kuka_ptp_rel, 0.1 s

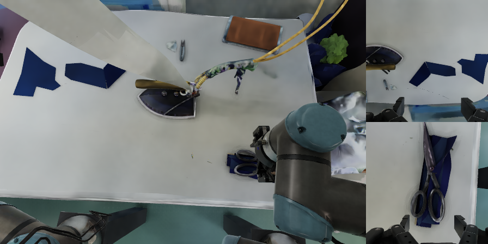R joints 82 -117 141 -114 -90 -102, 279 -218 125, -1 0 -100, -100 -6 1, 73. L joints 71 -127 111 -103 -83 -16, 372 362 432, 48 -3 -88, 2 100 -2, 88. Camera 173 -34 727, 33 6 -94, 8 -100 -4

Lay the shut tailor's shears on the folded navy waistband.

R: PTP_REL {A1 0.41, A2 -0.56, A3 -0.99, A4 1.50, A5 -0.02, A6 0.42}
R: GRIP(87.4)
